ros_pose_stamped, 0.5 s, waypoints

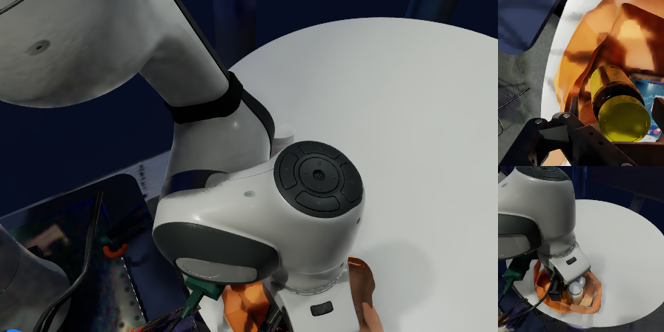R 341 -200 80, -1 0 -100, 83 56 -1, 74. Camera 210 -348 727, 24 50 -83, 90 -44 0
pose: {position: {x: 0.3405, y: -0.1999, z: 0.0798}, orientation: {x: -0.469, y: -0.883, z: 0.004, w: 0.002}}
gripper: {position: 0.0738}

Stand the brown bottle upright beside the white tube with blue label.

pose: {position: {x: 0.3424, y: -0.1994, z: 0.0754}, orientation: {x: -0.469, y: -0.883, z: 0.000, w: 0.000}}
gripper: {position: 0.0194}
